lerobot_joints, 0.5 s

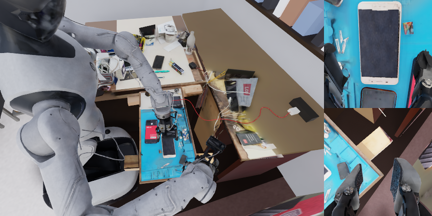R joints -54 -22 59 -88 -22 -25 46, 510 -375 189, 55 38 -74, 58 -82 0, 40. L joints 7 -96 27 -59 25 -23 -18, 383 -180 65, -1 -57 -82, -98 18 -11, 93. Camera 244 -528 927, 16 54 -83, 96 -28 0
{"right_j1.pos": -54.3, "right_j2.pos": -22.2, "right_j3.pos": 58.7, "right_j4.pos": -87.9, "right_j5.pos": -22.2, "right_j6.pos": -25.0, "right_j7.pos": 45.9, "right_grip.pos": 33, "left_j1.pos": 6.7, "left_j2.pos": -96.0, "left_j3.pos": 27.2, "left_j4.pos": -58.8, "left_j5.pos": 24.9, "left_j6.pos": -23.0, "left_j7.pos": -18.0, "left_grip.pos": 78}

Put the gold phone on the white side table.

{"right_j1.pos": -54.3, "right_j2.pos": -22.2, "right_j3.pos": 58.7, "right_j4.pos": -87.9, "right_j5.pos": -22.2, "right_j6.pos": -25.0, "right_j7.pos": 45.9, "right_grip.pos": 33, "left_j1.pos": 8.3, "left_j2.pos": -99.4, "left_j3.pos": 27.9, "left_j4.pos": -53.1, "left_j5.pos": 25.8, "left_j6.pos": -25.5, "left_j7.pos": -17.1, "left_grip.pos": 79}
